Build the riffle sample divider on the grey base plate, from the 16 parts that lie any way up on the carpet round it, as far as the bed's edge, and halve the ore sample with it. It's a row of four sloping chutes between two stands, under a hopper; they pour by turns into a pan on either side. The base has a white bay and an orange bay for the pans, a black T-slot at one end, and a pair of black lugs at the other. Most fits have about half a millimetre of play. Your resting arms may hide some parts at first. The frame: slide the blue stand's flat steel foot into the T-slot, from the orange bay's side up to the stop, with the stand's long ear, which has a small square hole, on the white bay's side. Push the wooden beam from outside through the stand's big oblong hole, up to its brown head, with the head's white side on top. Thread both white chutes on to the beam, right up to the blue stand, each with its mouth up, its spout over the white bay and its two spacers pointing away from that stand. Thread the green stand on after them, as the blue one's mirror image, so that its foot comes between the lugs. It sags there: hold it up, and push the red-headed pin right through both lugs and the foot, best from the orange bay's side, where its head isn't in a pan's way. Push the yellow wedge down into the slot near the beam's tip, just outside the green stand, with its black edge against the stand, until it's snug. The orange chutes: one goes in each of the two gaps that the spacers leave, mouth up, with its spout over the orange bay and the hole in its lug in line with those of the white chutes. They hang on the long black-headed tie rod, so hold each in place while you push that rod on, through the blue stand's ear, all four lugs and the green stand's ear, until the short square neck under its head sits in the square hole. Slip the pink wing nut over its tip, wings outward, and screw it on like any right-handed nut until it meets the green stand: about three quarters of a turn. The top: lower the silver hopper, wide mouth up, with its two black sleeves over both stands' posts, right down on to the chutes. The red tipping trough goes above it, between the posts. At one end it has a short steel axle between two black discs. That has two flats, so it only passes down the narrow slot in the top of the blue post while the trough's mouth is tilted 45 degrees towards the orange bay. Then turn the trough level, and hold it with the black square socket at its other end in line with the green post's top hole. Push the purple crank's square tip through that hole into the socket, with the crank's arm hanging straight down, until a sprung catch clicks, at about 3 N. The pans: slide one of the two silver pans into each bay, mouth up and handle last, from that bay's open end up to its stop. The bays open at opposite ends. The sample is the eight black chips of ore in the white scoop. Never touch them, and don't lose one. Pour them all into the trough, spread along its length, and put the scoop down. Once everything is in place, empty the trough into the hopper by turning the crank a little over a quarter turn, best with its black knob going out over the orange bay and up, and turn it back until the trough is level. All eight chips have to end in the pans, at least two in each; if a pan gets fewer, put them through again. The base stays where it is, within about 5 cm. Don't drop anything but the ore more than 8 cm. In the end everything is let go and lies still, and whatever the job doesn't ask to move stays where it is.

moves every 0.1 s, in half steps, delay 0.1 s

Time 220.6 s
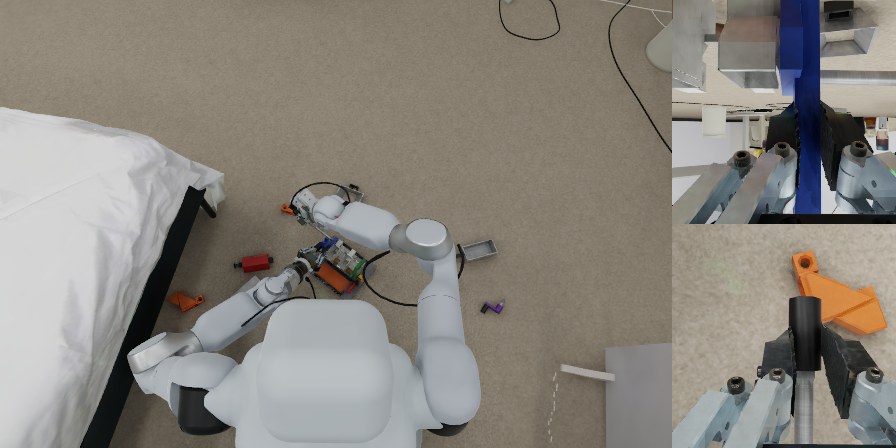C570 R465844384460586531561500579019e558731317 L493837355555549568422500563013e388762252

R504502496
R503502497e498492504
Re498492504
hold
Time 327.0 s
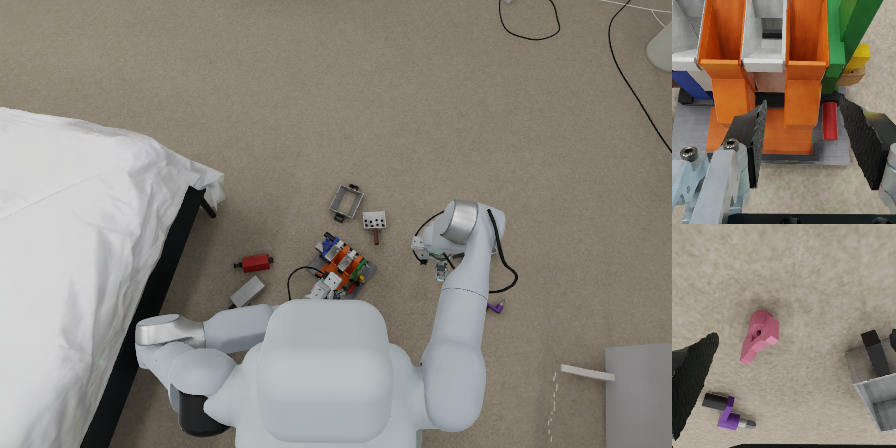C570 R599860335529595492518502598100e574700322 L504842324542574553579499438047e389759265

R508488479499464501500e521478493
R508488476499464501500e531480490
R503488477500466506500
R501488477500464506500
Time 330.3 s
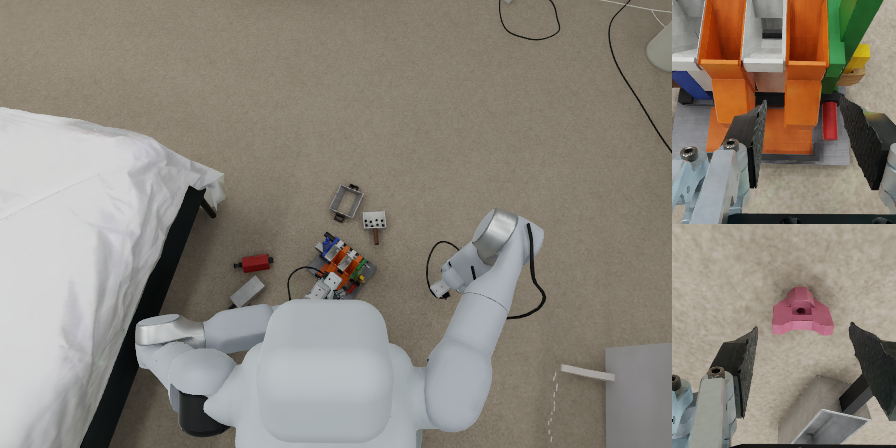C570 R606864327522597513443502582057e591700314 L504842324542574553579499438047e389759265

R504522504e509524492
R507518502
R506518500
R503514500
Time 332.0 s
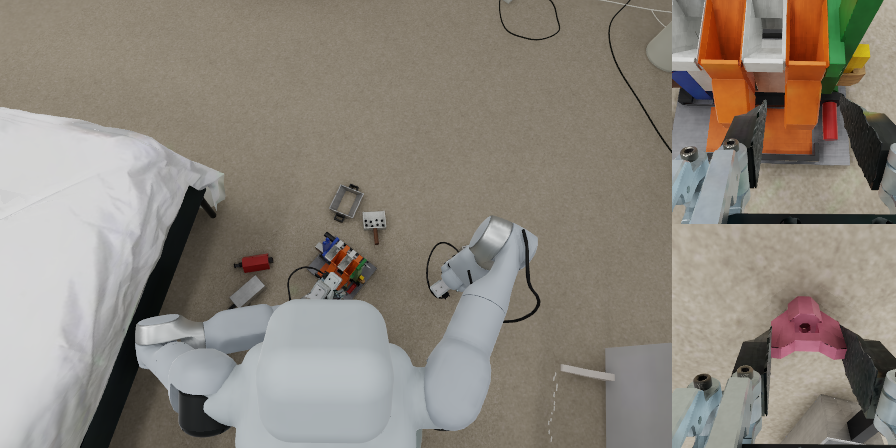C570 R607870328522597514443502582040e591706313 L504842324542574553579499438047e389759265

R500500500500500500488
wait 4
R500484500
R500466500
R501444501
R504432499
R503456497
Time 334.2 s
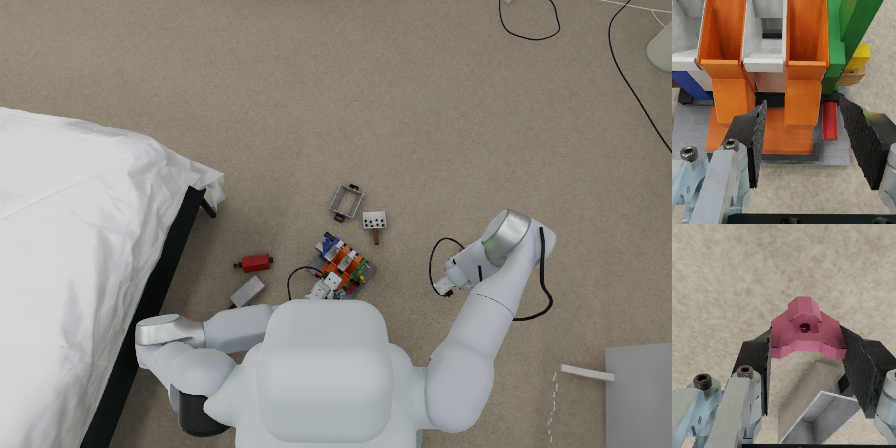C570 R606859330520596518442497582040e596696311 L504841323546574550577496436037e386756265

R459494492517498517490 L468452539498512486464
R462492495515498516490 L468464544499510487483
R456492500518496519490 L462476547496512487500
R458494496517496517490 L446486559499510490500
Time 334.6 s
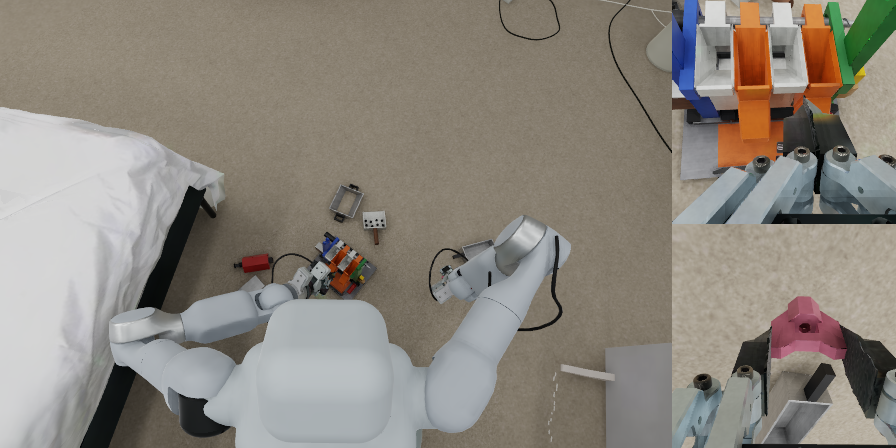C570 R597857330507595531442478578040e602696307 L497834330558570542569486429000e377746267

R459496492517498517490 L449492562499508490500
R456496492518496519490e535518467 L448500558497508491500
R459496492517496517490e533520468 L445500561499506493500
R461496493517498517490 L443500562499506493500e493488501
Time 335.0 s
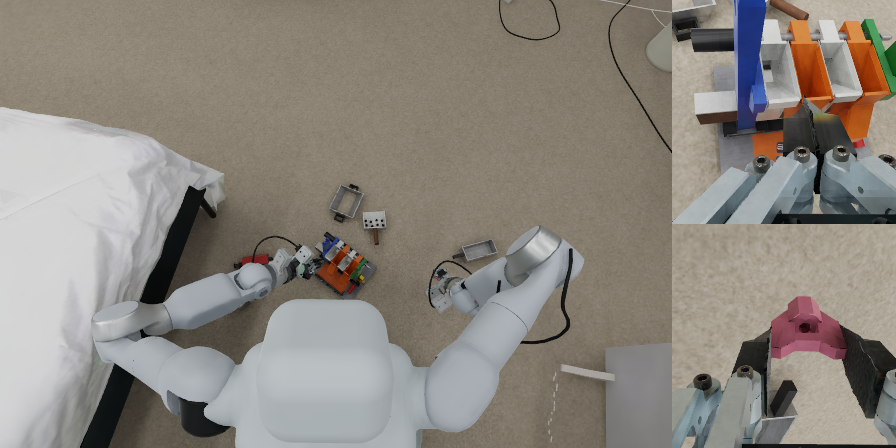C570 R589855330494590544443461572040e608699301 L487833341566565537562479425000e373740269

R456494495518498519490 L445502561499508493500e498494504
R459496492517498517490 L443502562499506493500
R455496493519496520490 L443514559496510490500
R448494497522494523490 L448524558495516483500
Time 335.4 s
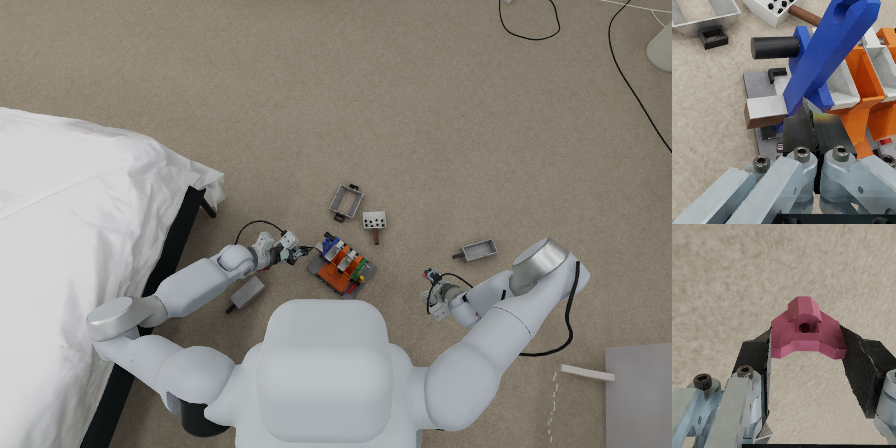C570 R578853331480580556448443564040e612704296 L478833351574561529554472420000e374739272

R469500494514498515490 L456526547496510487500
R469498496514498515490 L489534546496504496500
R458492502521496519490 L531534545497506494500
R468500495515496516490 L539526538500506494500
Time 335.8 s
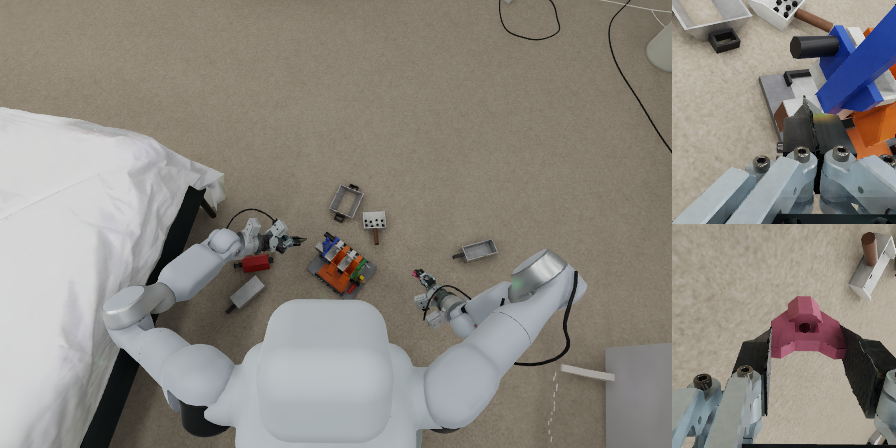C570 R569851331468568566455428553040e613712293 L478838360581554522545466417000e381743279

R469502494514498515490 L532528533
R465494500518498516490 L542526535
R460498496518496516490 L560520534
R453496497522494520490 L531514521e535522514
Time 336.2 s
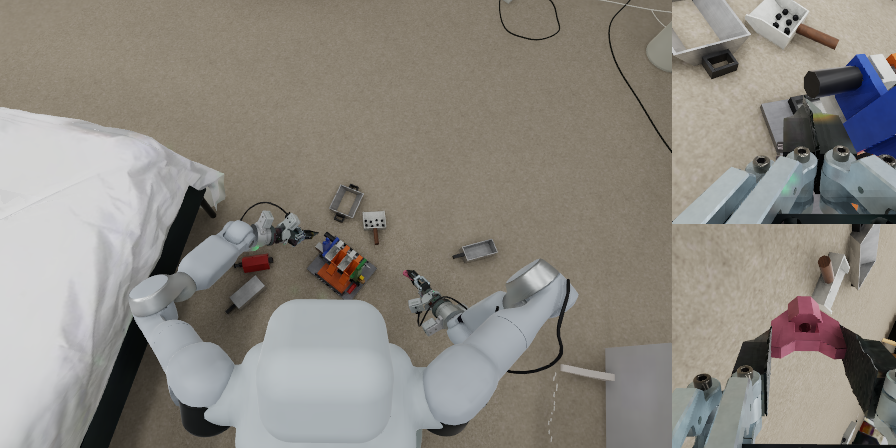C570 R562849331460556573463417543040e612722289 L488842367582554521544466417000e390748285

R443494499526494525490e487572471 L504508507e513512499
R441496496526494525490e483580464 L494504503
R443496499526496525490
R448496500525496523490
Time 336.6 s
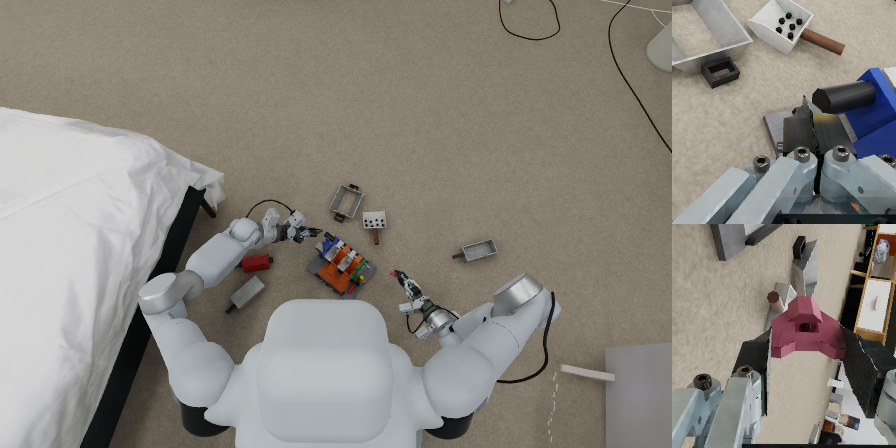C570 R549846331448531579479405523040e609735284 L488843368581554522545466417000e393750286

R455498499521496519490
R468500498517496515490e484552463
R483502500508498509490e501530460
R494502503507502507490
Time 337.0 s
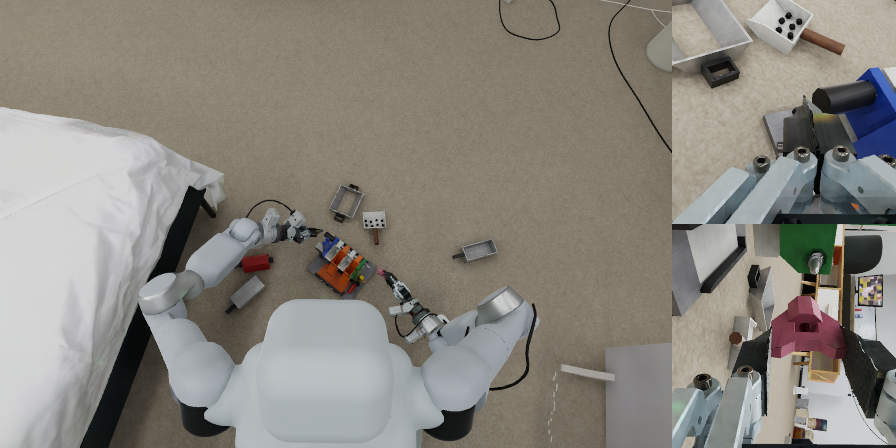C570 R540845331442516580490401512040e604746280 L488843368581554521545466417000e393750286

R489498503510500507490
R480500497507498507490
R484500498506498506490e497524467
R487500498507498507490e500524462
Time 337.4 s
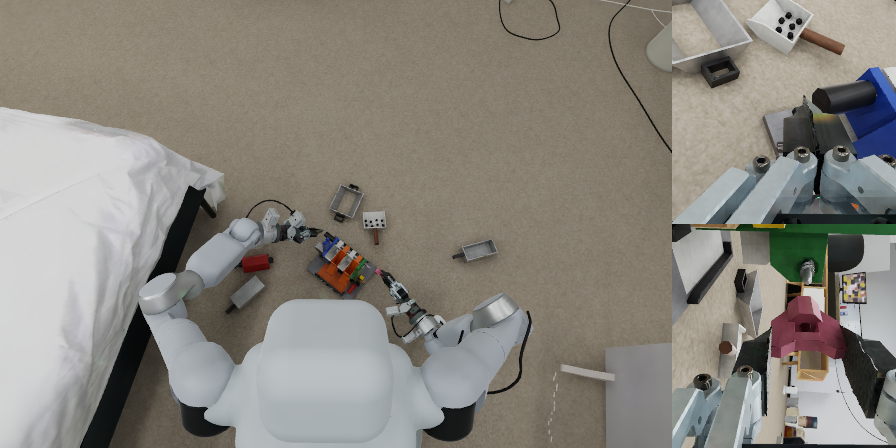C570 R536844331440508580495400506040e602751276 L488843368581554521544466417000e393750286

R496502501507502507490
R492500500507500504490
R490500498504500504490
R497502497e501510477
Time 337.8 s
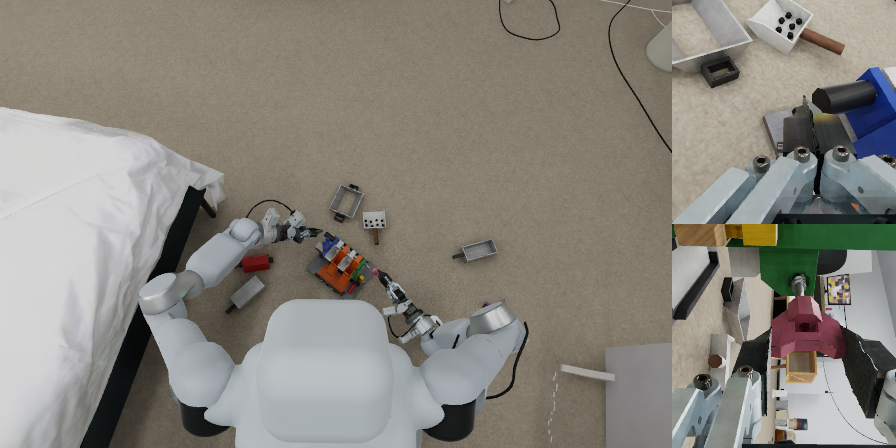C570 R535843332440502580499400501040e601754272 L488843368581554521544466417000e393750286

R499504496e505506479
R507504499
R504504499
R501504499
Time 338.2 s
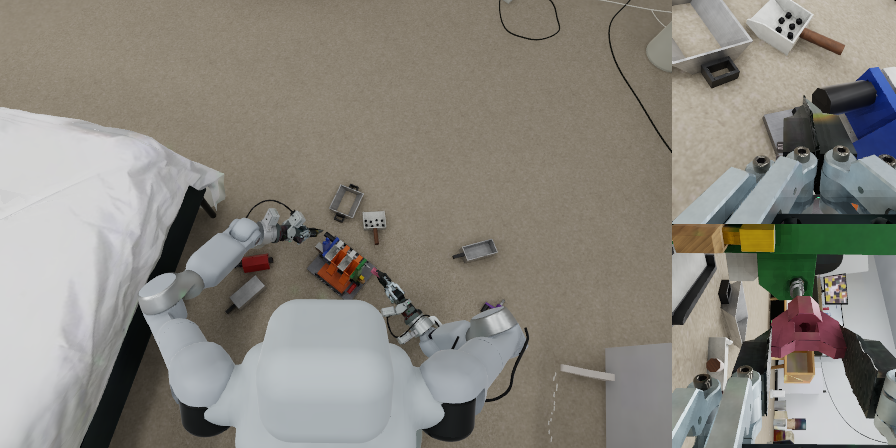C570 R535843332440501580499400501040e601755270 L488843368581554521544466417000e394750286

R501504499
hold
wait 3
R494500503 L507500493
R491500505 L513500488
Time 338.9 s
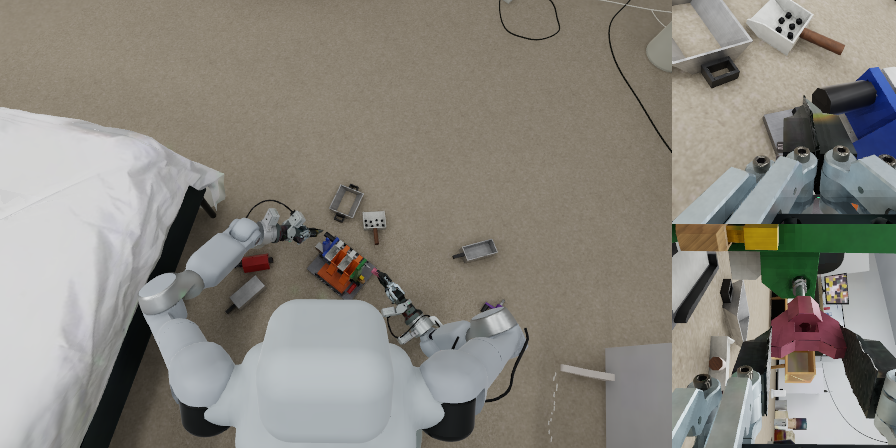C570 R535844332441502580499400502040e601756269 L488844367581554521545466417000e393750286

R491500505 L514498489
R491498508e506502483 L506498494
R491498511e508502479
R500498511
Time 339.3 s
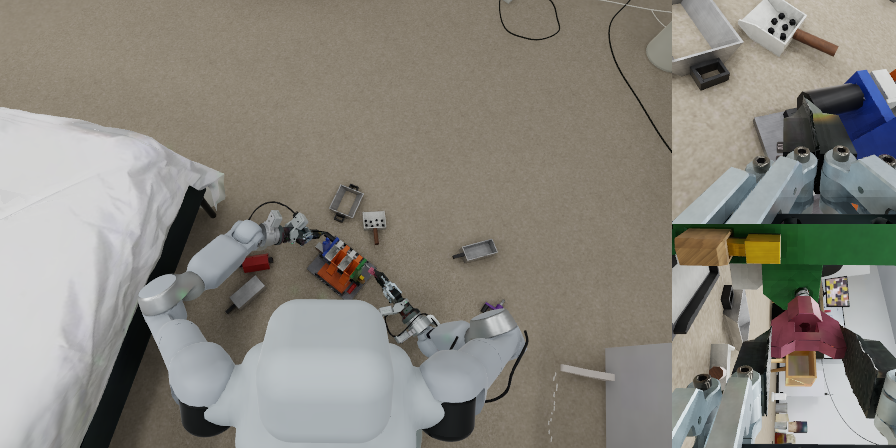C570 R532844333440502580499400501040e600756268 L490843366581554521544466417000e393751286

R494498508
R490500507
R488498508e503502489
R493498507e505502487
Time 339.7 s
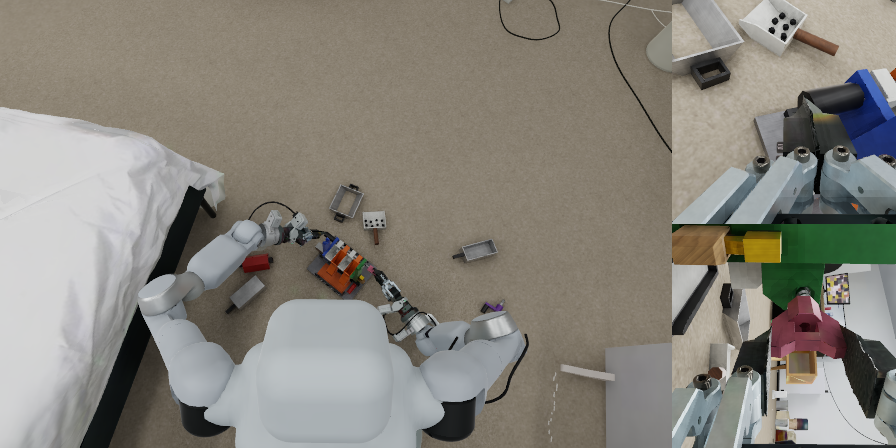C570 R530844334440502580499400501040e601757267 L490843366581554521544466417000e393751285

R503498503
hold
hold
hold
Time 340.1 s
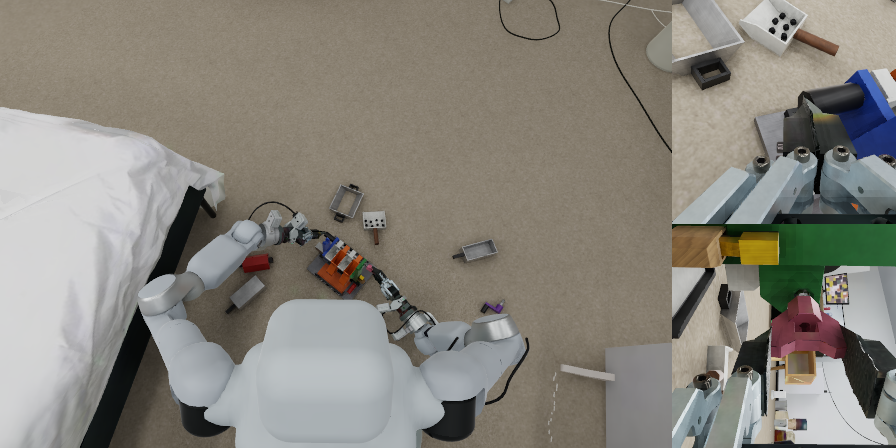C570 R531844335441501580499400501040e601757266 L490843366581554521544466417000e393751285

hold
R499500501490500507490 L501502499
R497502500480502516490 L501504499
R497500503475502521490 L500504497
R496500504473500521490
R496498504473500521490e522484488
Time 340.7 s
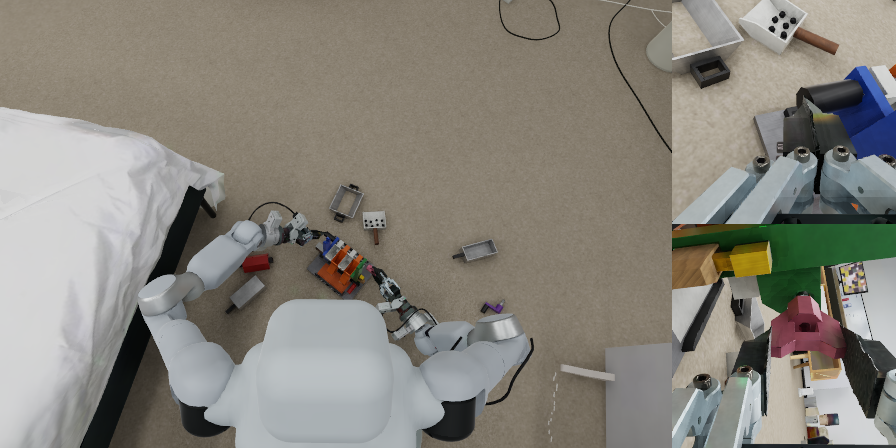C570 R531845335441508580513403519040e604755265 L490844366581554521545466417000e393751285

R494498503474500522490e522486485
R497498500473500523490
R497498500473500523490
R496500501474500522490
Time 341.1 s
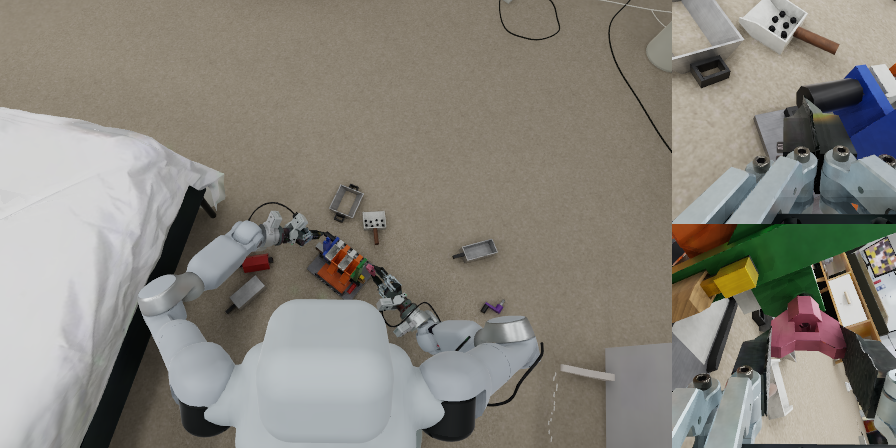C570 R530845335439514578529412538040e608751264 L490844366581554521545466417000e393751285

R493500501474500522490
R493500501473498521490
R494500500473498521490
R493500501474500522490
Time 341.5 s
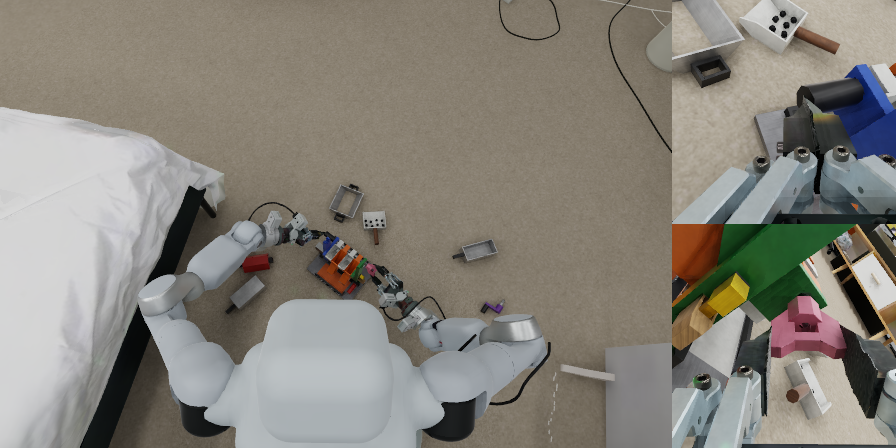C570 R530845335436519575542427554040e610748265 L490844366581554521545466417000e393751285

R493500501474500522490
R493500501474498519490
R491498503474498519490
R490498501477498519490e507494493
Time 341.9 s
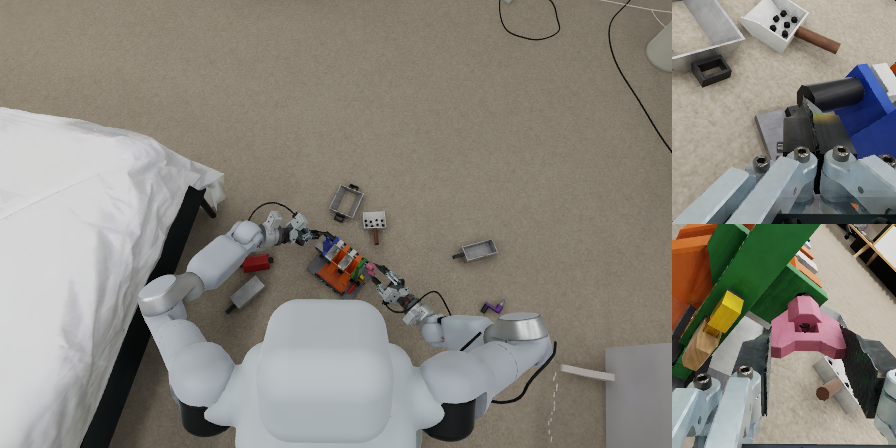C570 R529846335433523571552447567040e612746265 L490844366581554522545466417000e393751285

R493498498480498519490e506496492
R500500500488500511490
hold
hold
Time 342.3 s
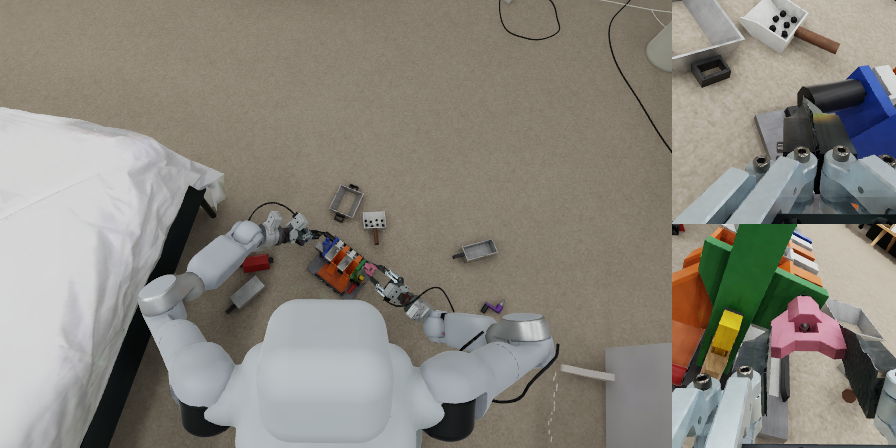C570 R527845335431524568556458572040e613745265 L490844366581554521545466417000e393751285

hold
R500500500487500510490 L501500501
R499500499473502521490 L500500503
R497498497470500523490
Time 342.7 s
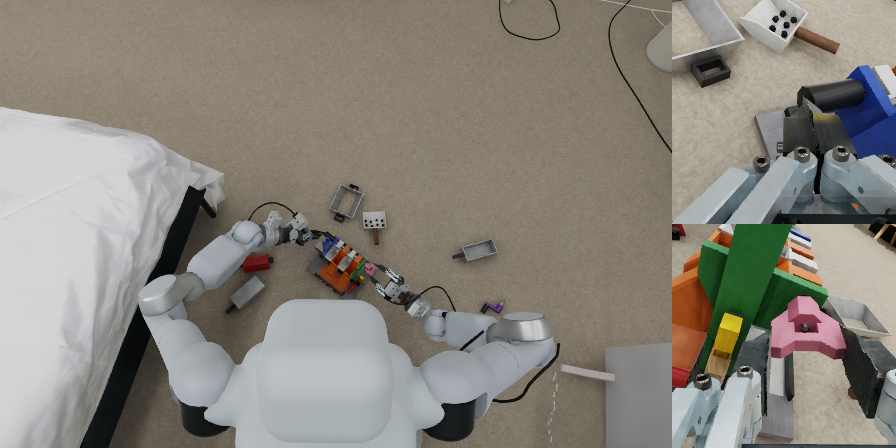C570 R528846335430525566559470575040e613745263 L490844366581554521545466417000e393751285

R494498497471500525490
R497498500471502525490
R500498500471502525490e501508475
R500500500473500523490
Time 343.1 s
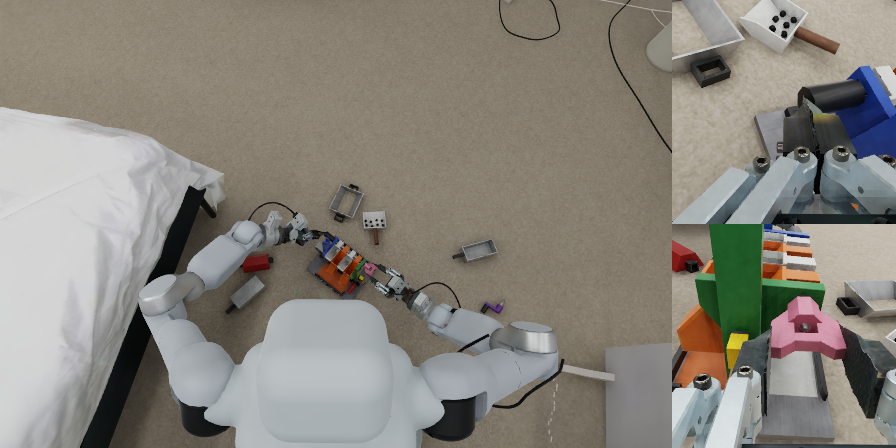C570 R526845334424526560562499579040e614746259 L490844366581554521544466417000e393751285

R500500500471502522490
R499502501471500522490
R497500500471500525490e492518477
R499502501471500525490e489522471
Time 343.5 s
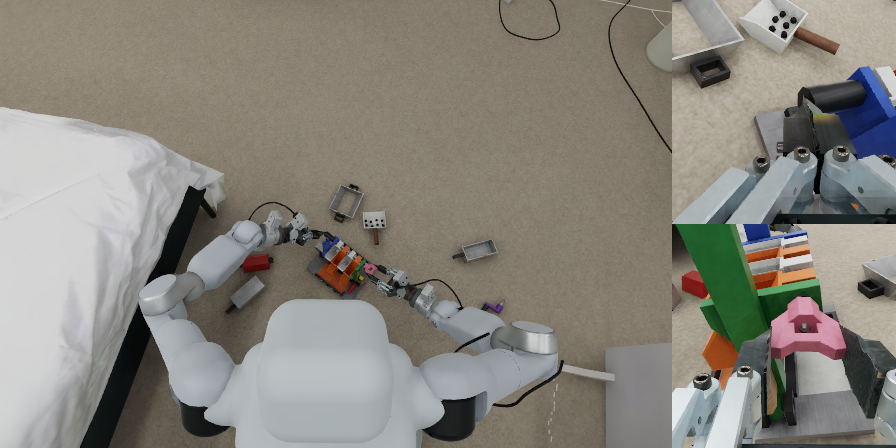C570 R526845334420525554559527576040e614747258 L490844366581554521544466417000e393751286

R501500501471502525490
R500502503471500522490
R499502501470500523490
R499502501470500523490e485520493
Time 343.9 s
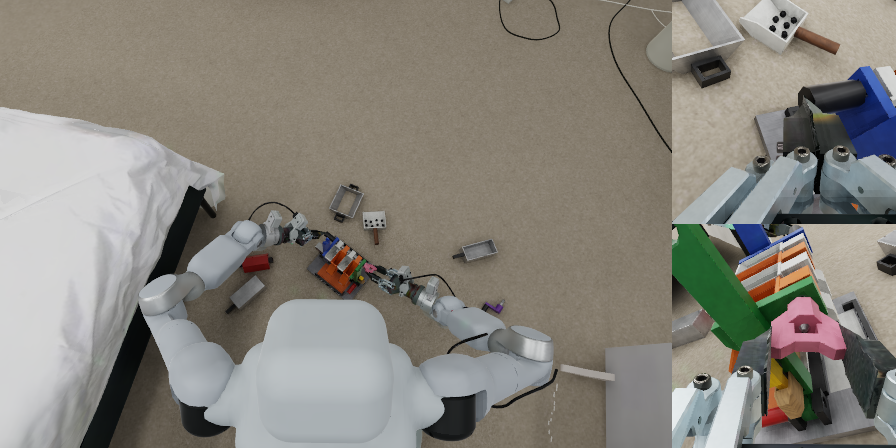C570 R526844333416521549552554566040e611750255 L490844366581554521544466417000e393751286

R500502503473500523490e482522492
R501500501471502525490
R501502501470502523490
R500502503470502523490
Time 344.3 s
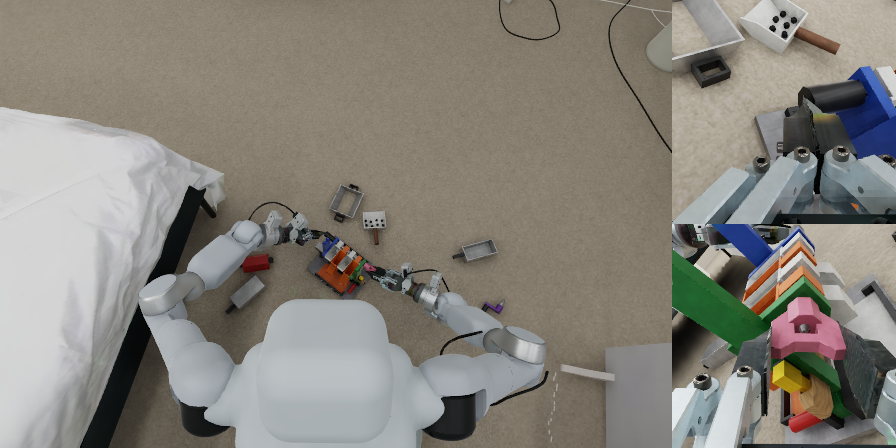C570 R525844333412516545540575552040e608754256 L490844366581554521544466417000e393751286

R498502504470500523490
R500502503471500525490
R500500503471500525490
R500502503471500522490
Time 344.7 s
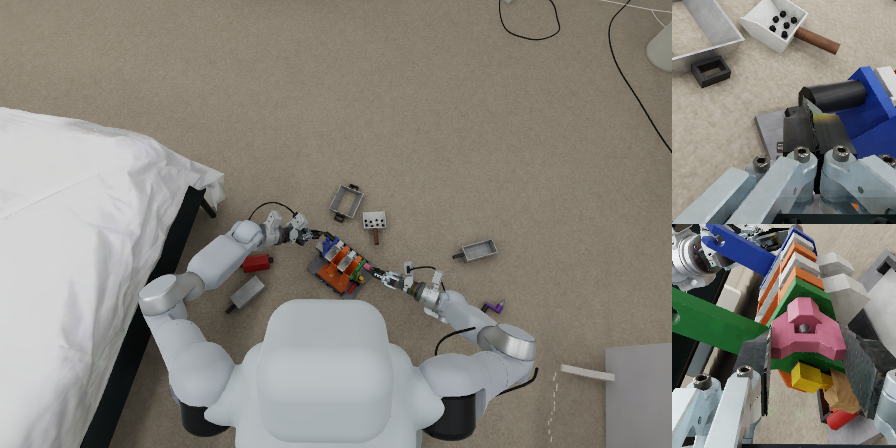C570 R525843333410509542524591533040e604757257 L490844366581554521544466417000e393751286

R498502504471500522490
R500502503483500514490
R500502503
hold
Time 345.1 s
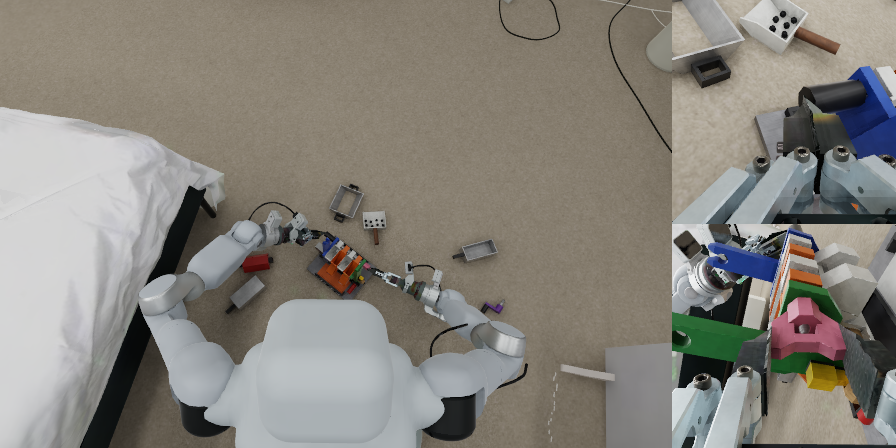C570 R525843333409505541515597521040e601760259 L490844366581554521544466417000e393751286

hold
hold
R499500501500500500526
R499502501500500500526
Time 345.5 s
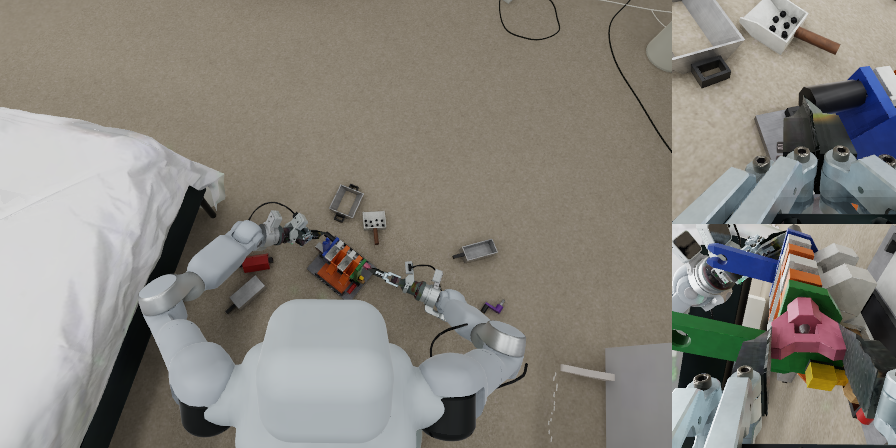C570 R525843333409505541515597521044e601760259 L490844366581554521544466417000e393751286

R499502501500500500520
R500500500500500500506
hold
hold
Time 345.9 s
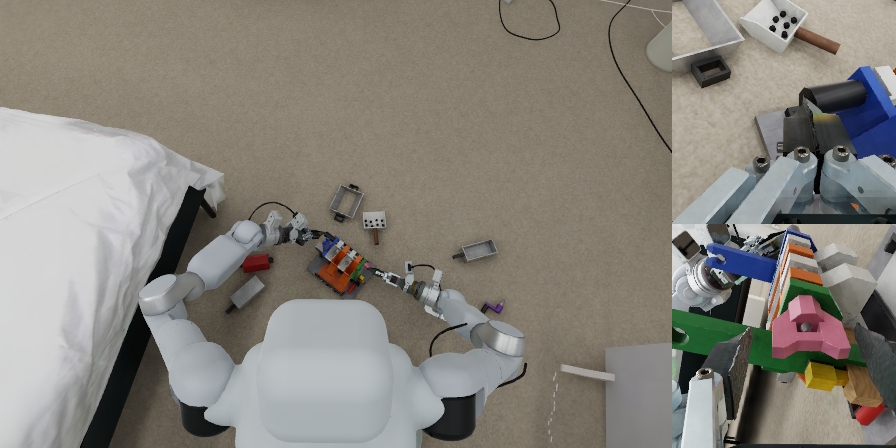C570 R525843333409505541515597521064e601759259 L490844366581554521544466417000e393751286

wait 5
R507500493512500489500
R516502485525500479500
R515500483529500478492
R506502489526500478492
R502498493526500478494
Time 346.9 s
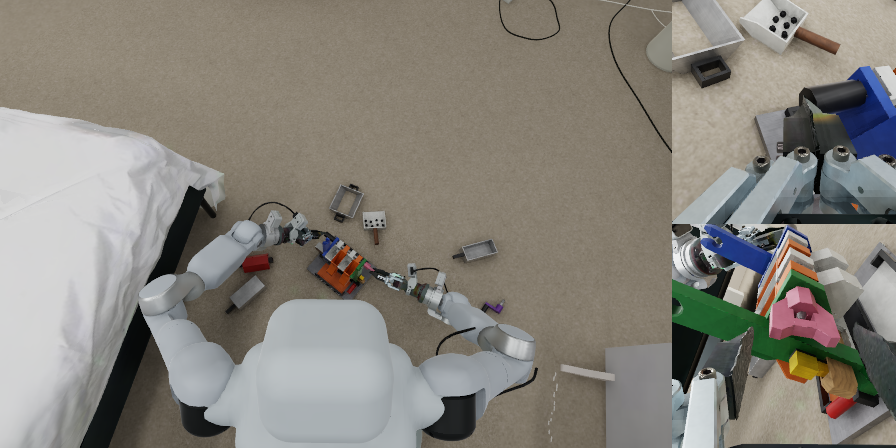C570 R528844331411512543531587539058e606756256 L490844366581554521544466417000e393751286

R502498493527500479500
R502500493527500479500
R502502493526500478500
R502500493526500478500
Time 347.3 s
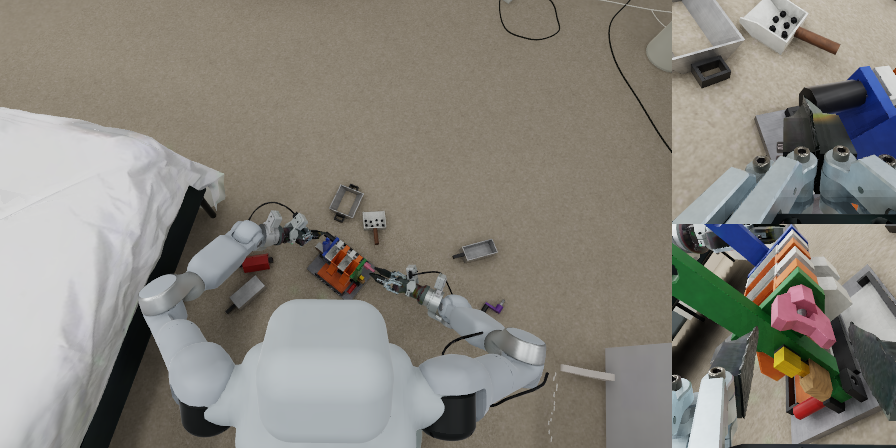C570 R529845331413518547544571555057e610753254 L490844366581554521544466417000e393751286

R499500493529498478500
R497500494529498478500e509496480
R497502497526500478500e508496476
R499498501527502479475
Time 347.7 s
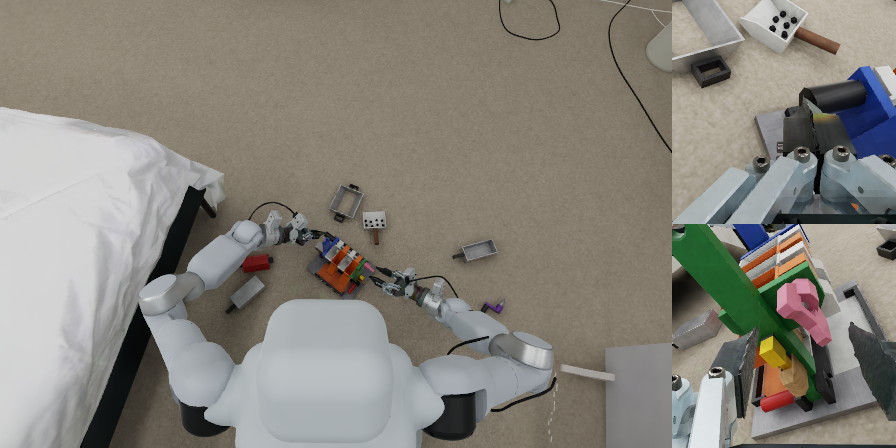C570 R530846331416523550554549568057e612751251 L490844366581554521544466417000e393751286

R499496501527500479475
R499500499527500479483
R499500496527500479495e502502473
R497502494526500478500e499506467
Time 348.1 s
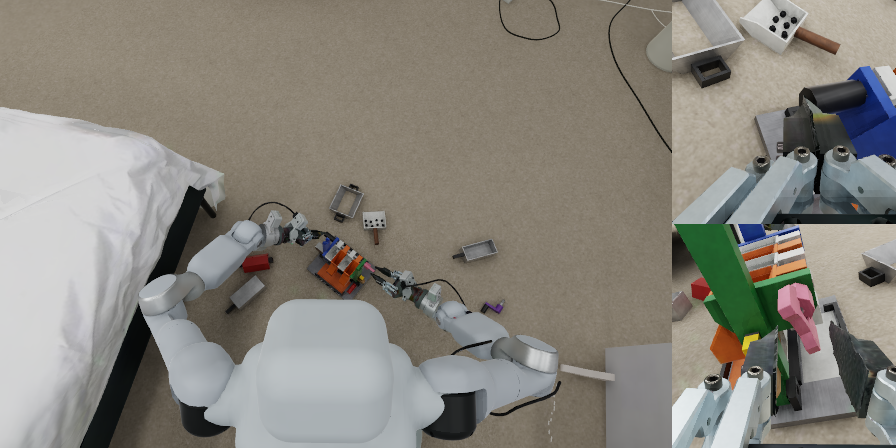C570 R530846331420525555560524577033e613750249 L490844366581554521544466417000e393751286

R500498503527502479500
R498494504527502479500
R500496503527502479500
R494494503529500481500e490514466
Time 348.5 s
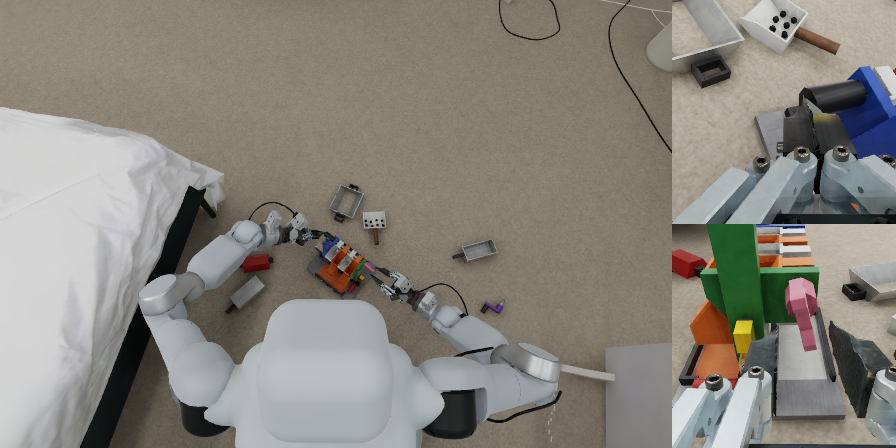C570 R530846332425526561562497578033e613751244 L490844366581554521544466417000e393751286

R494494506529500481500e485518461
R494494511522502485500
R493496513514502489500
R491498508510502493500
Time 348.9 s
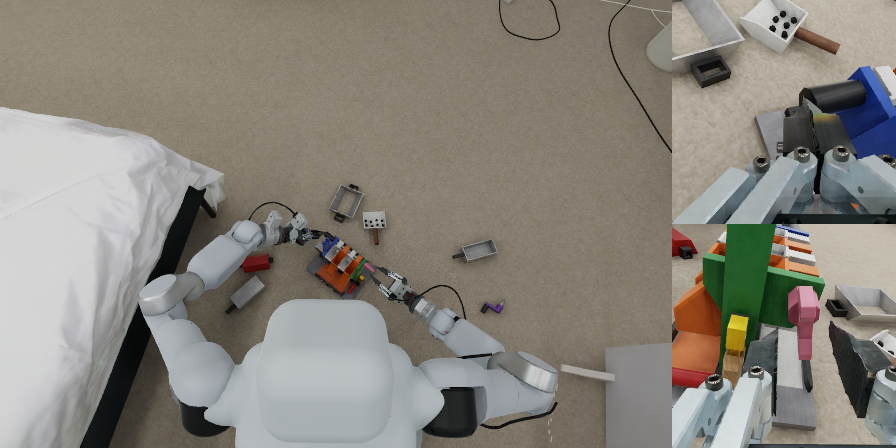C570 R529845334428525565560477576033e612753240 L490844366581554521544466417000e393751286

R493500501
hold
hold
hold
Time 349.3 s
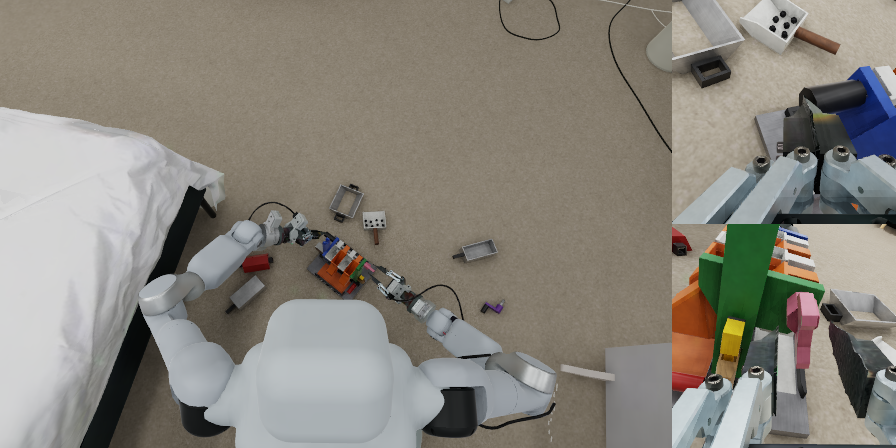C570 R528845334428524565560475576033e611754240 L490844366581554521544466417000e393751286

R500500500501500501467
R500500500501500501467
R501502499500500500479
R503502500500500500493
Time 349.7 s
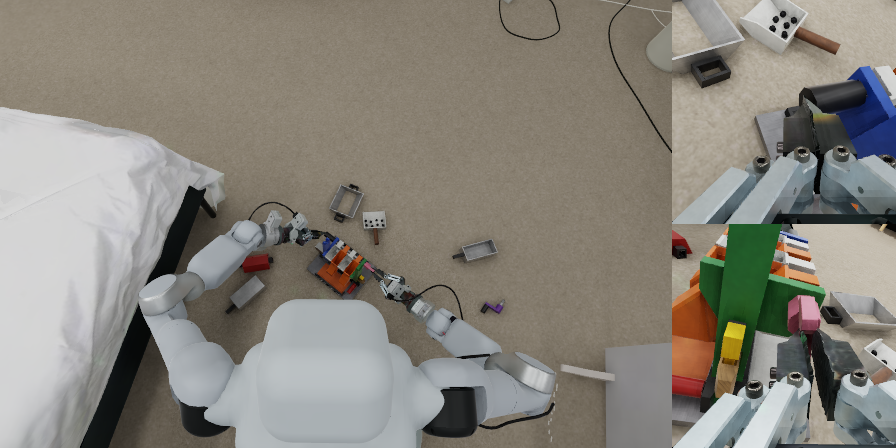C570 R528845334428524566561475575008e611754240 L490844366581554521544466417000e393751286

R500502500500500500493
R501502499500500500493
R500500500
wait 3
R500500500487498510493 L501500501
R499500499473498518493
R500500500471496519493
R497500500471496519493
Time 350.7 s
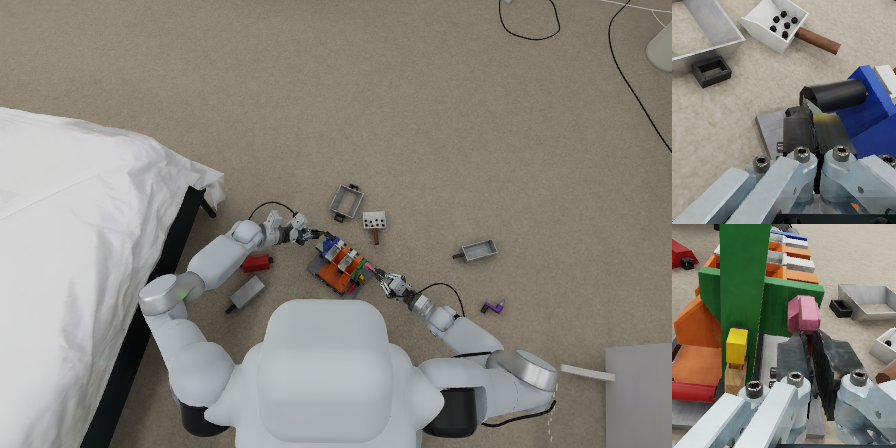C570 R528845334425525561562494578008e611753241 L490844366581554521545466417000e394751286

R499500501471496519493e493508496
R500500500473496521493e489512491
R501500501473502523493
R500502500471502522493
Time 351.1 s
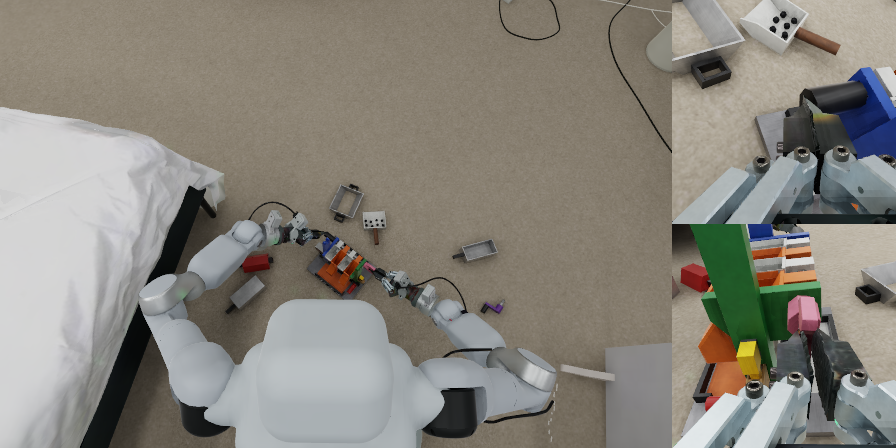C570 R527845333420525555559521578008e610754242 L490844366581554521545466417000e394751286

R499502501471500522493
R499502501471498522493
R501502501474498522493e483518502
R501502501474500522493e480518502
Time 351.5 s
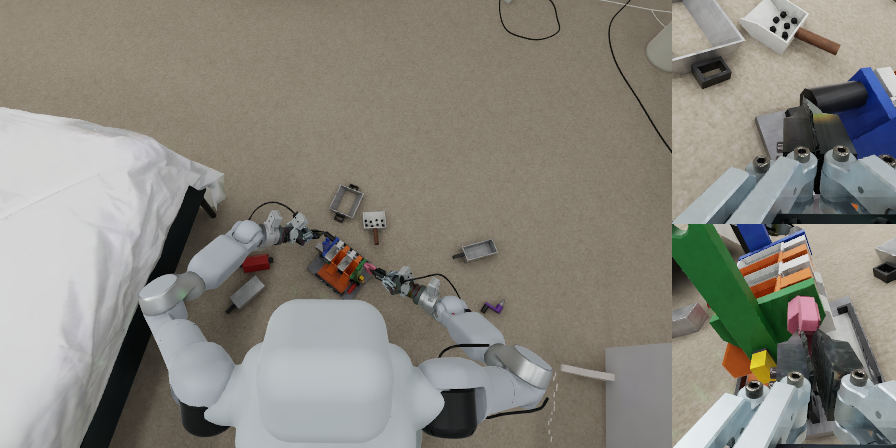C570 R527844333415522549553546571008e608756244 L490844366581554521545466417000e394751286

R501502501471502522493
R500502500471500522493
R500502503471500522493
R500502503471500522493
